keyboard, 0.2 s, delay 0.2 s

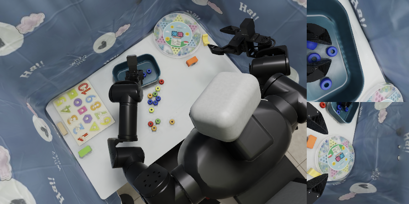R 278 910 531, -62 57 54, 64 -4 77, 92. L -106 1130 447, -8 80 60, 99 2 11, 36. Camera 1157, 0 97 23, 100 0 0

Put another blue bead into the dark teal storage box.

L> d4 r31 s41 i1 q4
